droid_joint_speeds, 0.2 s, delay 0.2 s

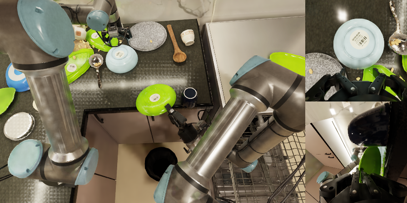R joints 59 -18 123 2 -28 -19, 358 -49 67, 45 77 45, 23 39 -89, 7. L joints -88 -123 -93 -55 90 -14, 659 309 28, -1 0 -100, -44 90 0, 88. Camera 38 -145 794, 40 20 -89, 32 -95 -7

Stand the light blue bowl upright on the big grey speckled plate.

[-0.22, -0.82, -0.13, -0.94, -0.54, 1.17, 1.00, -0.09, 0.33, -0.53, 0.20, 0.00, -0.09, 0.00]
